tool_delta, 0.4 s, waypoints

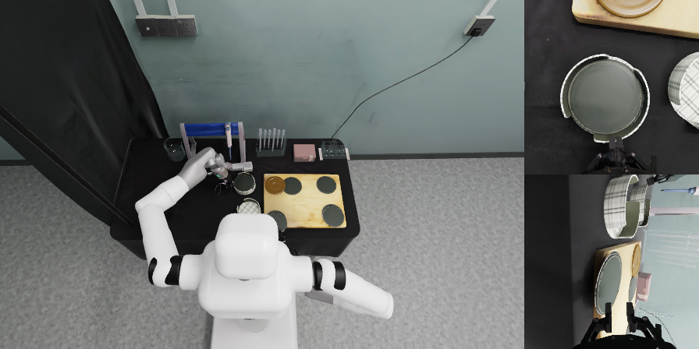R 106 1263 396, -15 41 90, -8 -91 40, 19. L -124 1285 657, 27 96 5, 18 1 -98, 0. Camera 1329, 2 87 49, 100 -2 0

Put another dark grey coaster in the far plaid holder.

R499493494501499501501 L499501499500500500500
